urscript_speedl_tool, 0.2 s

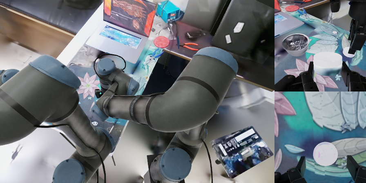R -99 961 480, -2 100 1, 99 1 12, 70. L -287 861 524, 82 50 30, 34 0 -94, 46. Camera 1000, 5 87 48, 100 -5 0

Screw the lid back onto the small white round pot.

speedl(in_tool([0.000, 0.001, 0.067, 0.00, 0.00, 0.00]), a=5) # right
rq_move(50) # right
speedl(in_tool([0.000, 0.000, 0.000, 0.00, 0.00, 0.00]), a=5) # left
rq_move(237) # left
